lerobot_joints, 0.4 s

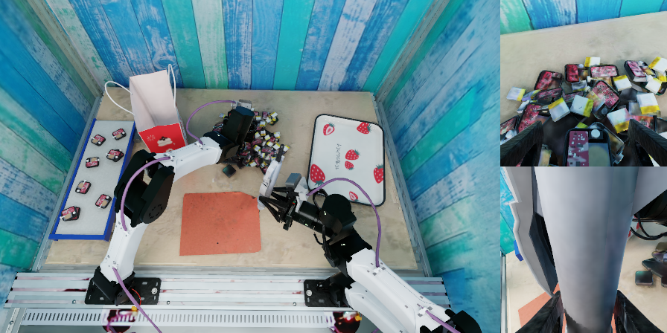R joints 27 50 13 30 -35 10, 221 -88 191, 48 87 -11, 84 -49 -24, 32. L joints -37 133 100 -4 -23 -15, 536 -17 86, 82 -13 -55, -17 -99 -2, 61. Camera -45 -38 839, 47 -1 -88, 1 -100 2
{"right_j1.pos": 26.5, "right_j2.pos": 50.3, "right_j3.pos": 13.1, "right_j4.pos": 29.8, "right_j5.pos": -34.7, "right_j6.pos": 9.6, "right_grip.pos": 35, "left_j1.pos": -37.4, "left_j2.pos": 132.6, "left_j3.pos": 100.0, "left_j4.pos": -3.7, "left_j5.pos": -23.5, "left_j6.pos": -14.8, "left_grip.pos": 68}

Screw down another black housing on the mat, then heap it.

{"right_j1.pos": 26.5, "right_j2.pos": 50.1, "right_j3.pos": 13.8, "right_j4.pos": 29.2, "right_j5.pos": -35.0, "right_j6.pos": 9.0, "right_grip.pos": 0, "left_j1.pos": -37.9, "left_j2.pos": 126.8, "left_j3.pos": 102.4, "left_j4.pos": -10.8, "left_j5.pos": -21.8, "left_j6.pos": -14.0, "left_grip.pos": 68}
